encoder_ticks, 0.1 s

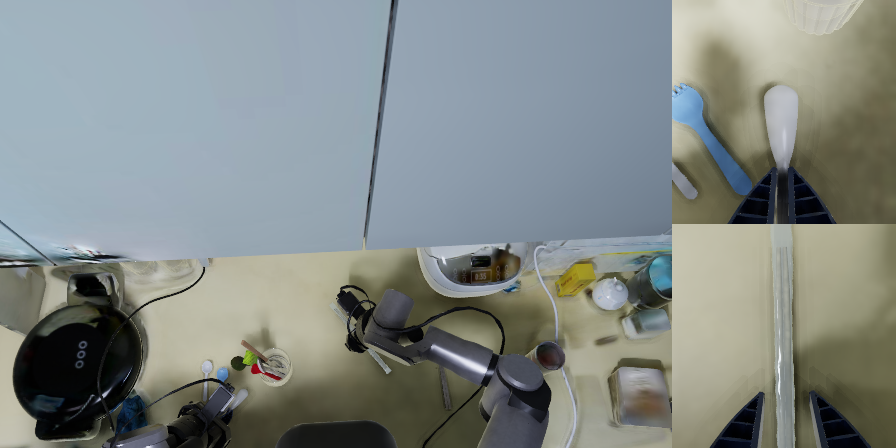R joints -54 -45 58 -96 125 -72 113, 406 -113 29, 21 15 -97, 59 -81 0, 28. L joints -11 89 -59 -138 15 35 45, 236 220 42, 38 -32 -87, -64 -77 0, 7. Camera 70 -25 1315, 46 -3 -89, -6 -100 0
1431,1541,2709,953,3467,1226,3336,28,1925,3056,1381,473,2221,2450,2563,7

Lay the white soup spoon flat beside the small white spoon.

1431,1541,2709,953,3467,1226,3336,28,1963,3068,1426,495,2199,2452,2464,0
